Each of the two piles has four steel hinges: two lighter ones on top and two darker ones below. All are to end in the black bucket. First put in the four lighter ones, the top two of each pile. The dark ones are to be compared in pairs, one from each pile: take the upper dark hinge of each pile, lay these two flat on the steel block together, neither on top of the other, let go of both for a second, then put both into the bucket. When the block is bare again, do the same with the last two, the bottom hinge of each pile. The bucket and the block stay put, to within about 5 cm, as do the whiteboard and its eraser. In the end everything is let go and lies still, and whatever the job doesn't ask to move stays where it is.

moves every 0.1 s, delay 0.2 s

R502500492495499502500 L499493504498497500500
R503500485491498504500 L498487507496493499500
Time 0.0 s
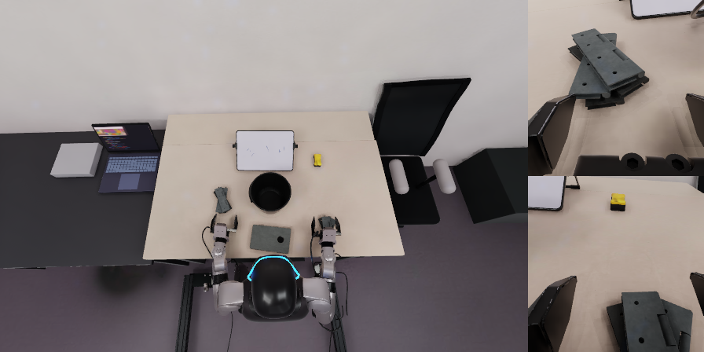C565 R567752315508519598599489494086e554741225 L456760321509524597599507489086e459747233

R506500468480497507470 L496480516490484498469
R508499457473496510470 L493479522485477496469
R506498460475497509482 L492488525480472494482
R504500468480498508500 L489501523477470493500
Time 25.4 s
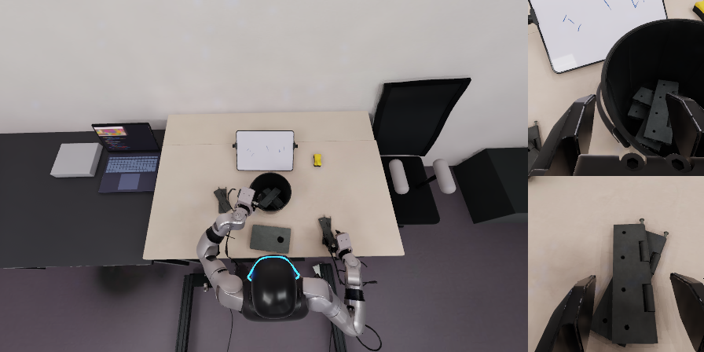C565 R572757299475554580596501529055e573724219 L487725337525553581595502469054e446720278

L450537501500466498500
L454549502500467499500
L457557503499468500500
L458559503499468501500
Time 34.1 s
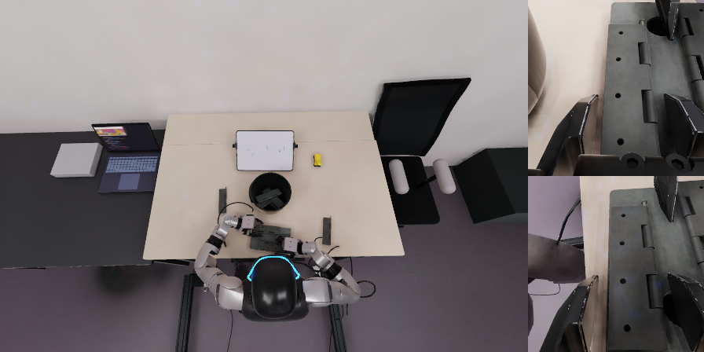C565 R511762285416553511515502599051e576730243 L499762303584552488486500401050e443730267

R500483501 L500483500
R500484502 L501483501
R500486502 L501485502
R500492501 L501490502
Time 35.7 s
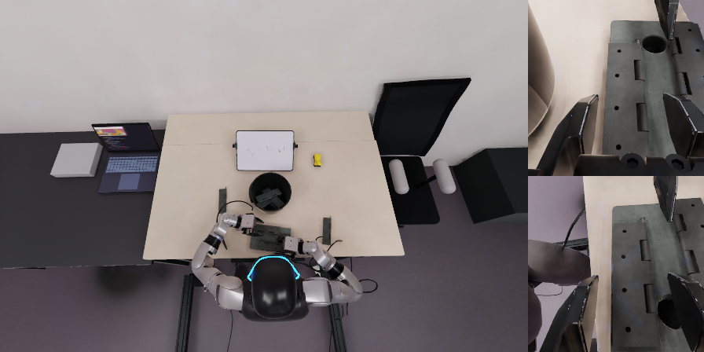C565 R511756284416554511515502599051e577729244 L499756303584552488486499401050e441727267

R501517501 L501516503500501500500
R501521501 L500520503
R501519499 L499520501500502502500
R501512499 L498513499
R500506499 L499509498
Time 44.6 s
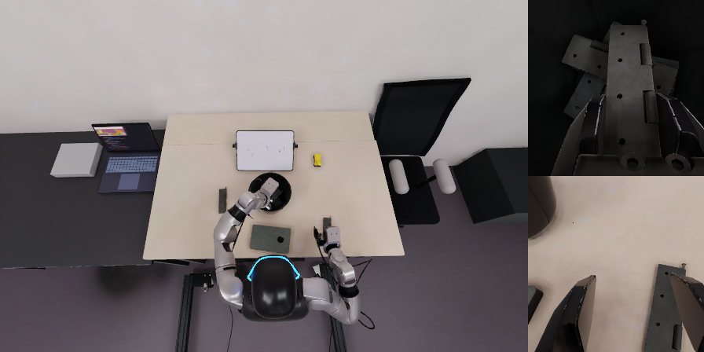C565 R562748303491553584600505507055e571730225 L507744335532588535578497437037e466704291

R512518490498509497500 L499498502502501503514
R505510492498504498500 L499498501502501503500
R501505494e503494494 L500491502506501499500
R500504494 L502483502510501494500
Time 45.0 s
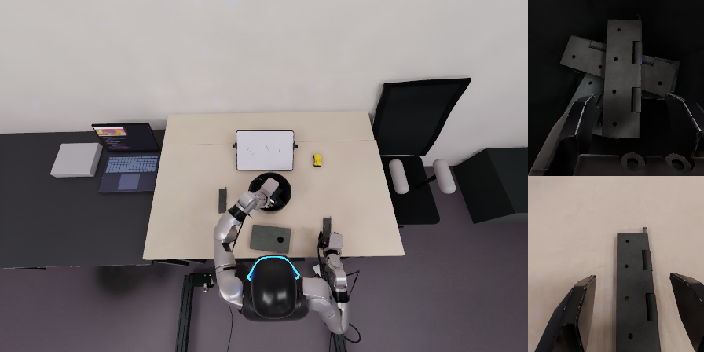C565 R570758300510553584599502487055e563733219 L507743335532588535578497437054e466703291

R499504493 L503468500518501484500
R498505493 L505457497525501477500e460518484
R499502496 L496453495527496477500
R499501498 L490455494526492480500
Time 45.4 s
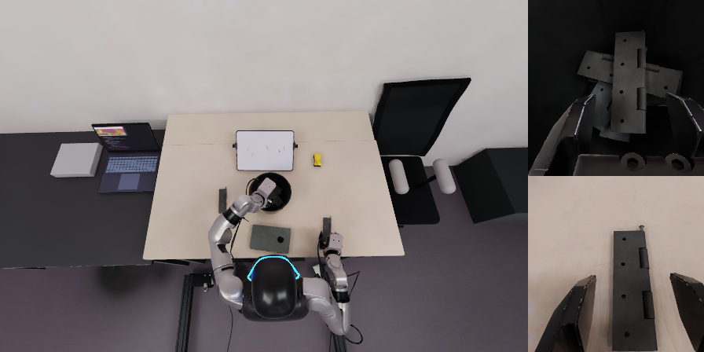C565 R571758300511553584599501486055e564732218 L506739336535582545578501437054e460705289

L469470496518480487500
L450482498511470493500
L439491500506464496500
Re505495499 L435496500504462497500e488518481
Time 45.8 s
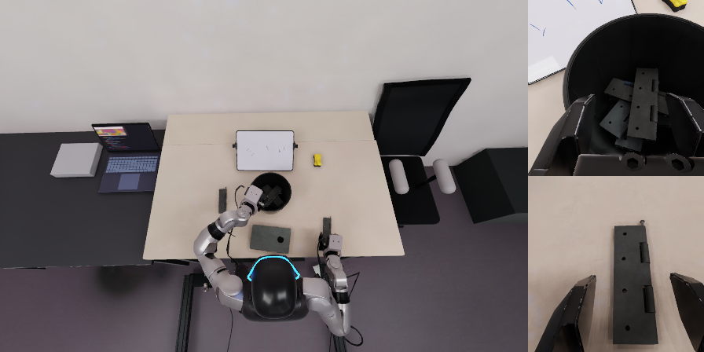C565 R570759299511554583599501486055e564732218 L496727336538556574588502453054e445713280

Re506494499 L440511501502469497500e490522478
L444523501501476498500
L448538503502486500500
L455548504502494500500
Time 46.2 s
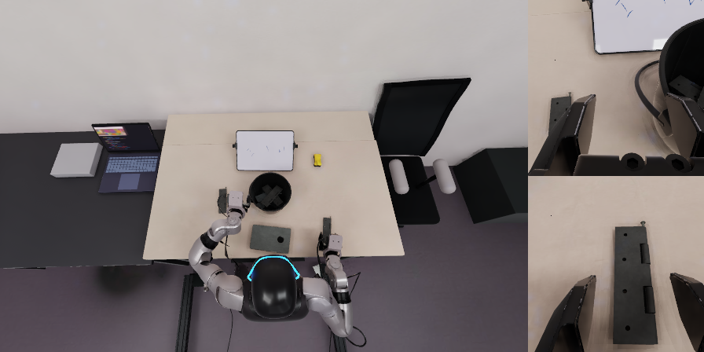C565 R570759299511554583599500487055e565731217 L474730335507553584600500492054e440719271

L457553505
L457553506501499501500
L465543505
L473534503
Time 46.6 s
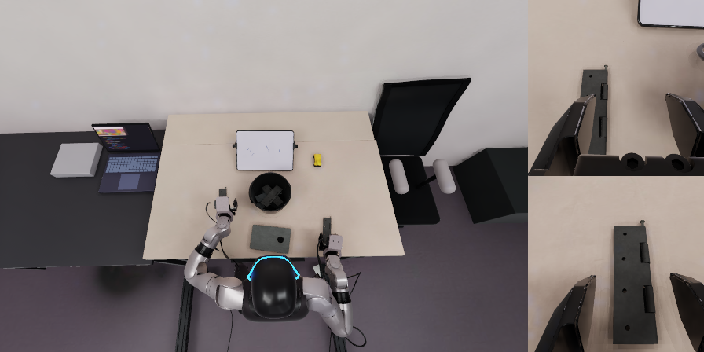C565 R570759299511554583599501486055e565731217 L460746336500554584600498501054e436725261

L486519500
L493511498
L498505497
L498504497
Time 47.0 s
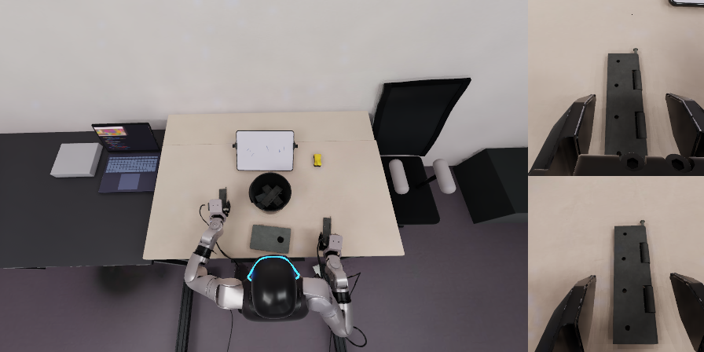C565 R570759299511554583599501486055e566730217 L451758338499553585600499502054e436727257

L499504497
L499504497
L499503498
L500502498
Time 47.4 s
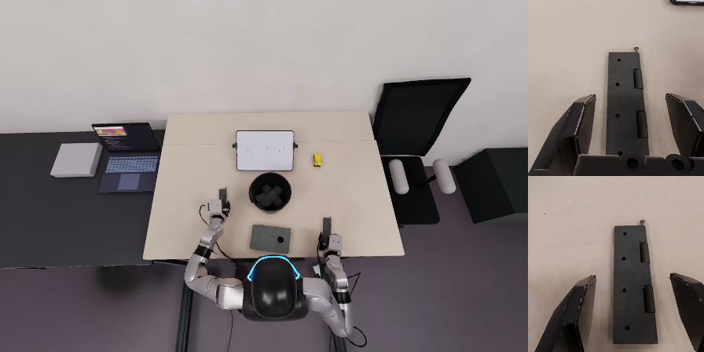C565 R570759298511554583599501486055e566730217 L450758337499553585600499502054e436727257

hold
hold
hold
hold
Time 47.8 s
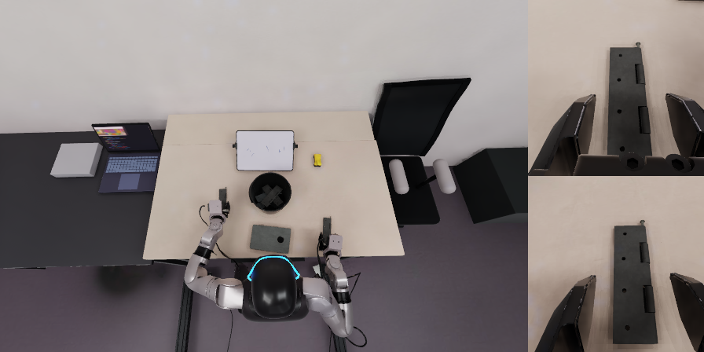C565 R570759298511554583599501486055e566730217 L450759337499554584600499502054e436728257

hold
R500510500 L499510500
R501520500 L499520500
R501524500 L497524500
R500522500 L497522500
R500513501 L497514499
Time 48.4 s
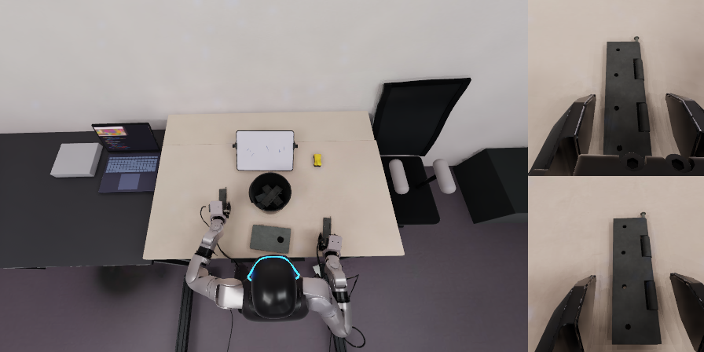C565 R571763298511555583599501486055e565731217 L451763337499553585600499501054e437729257

R500505501 L498507499
R499503500 L499503499
R499503499 L499502500
R499503499499500500464 L499502500499500500464
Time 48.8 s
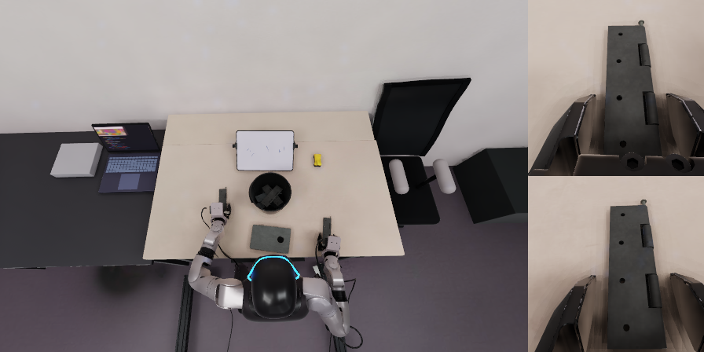C565 R571767299512553584599501486055e563732217 L450767337499553585600499502054e438731256

R498503499499500500464 L500502500499500500464
R498502499499500500478 L500501500500500500478
R498502499499500501484 L500501500500500500483
R499502499499500501484 L500501500500500500483
